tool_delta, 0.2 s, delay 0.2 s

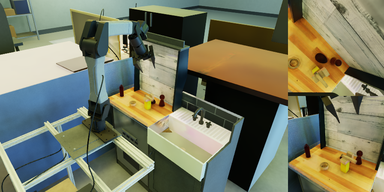R 21 443 1073, 35 87 36, 93 -36 -3, 67. Camera 690, 0 49 87, 100 0 0

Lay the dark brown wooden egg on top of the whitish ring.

R506468559514473438502
